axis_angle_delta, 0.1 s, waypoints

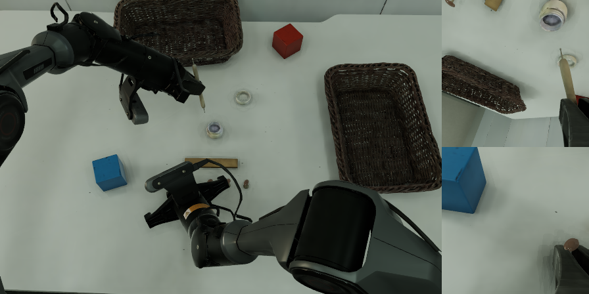R 278 116 21, 68 38 -63, 49 -87 0, 7. L 433 77 138, 11 -69 -72, 83 46 -31, 8. Camera 0 6 751, 45 3 -90, 2 -100 -3

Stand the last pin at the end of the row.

right position: -0.5 0.3 -0.6; rotation: 0.08 0.65 0.75 1.3; gripper: 0.2
left position: 0.0 0.0 0.0; rotation: -0.96 0.11 0.24 0.1; gripper: 0.0
